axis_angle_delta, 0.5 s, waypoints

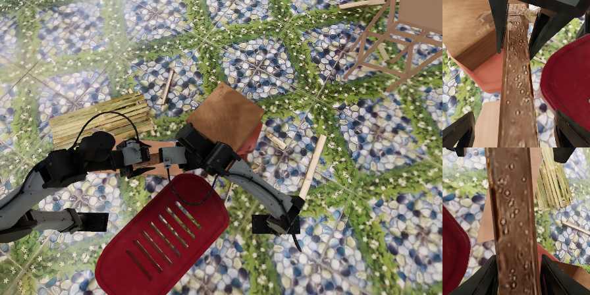R 242 -32 449, 17 63 -76, 94 13 32, 39. L 222 60 477, 24 -67 -70, -97 -25 -9, 72. Camera 57 -181 1199, 27 0 -96, 1 -100 0

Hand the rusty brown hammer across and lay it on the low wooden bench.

right position: 0.0 0.0 0.0; rotation: -0.80 0.59 -0.02 0.1; gripper: 0.0
left position: 0.1 -0.2 -2.9; rotation: 0.88 0.48 -0.03 2.8; gripper: 5.6
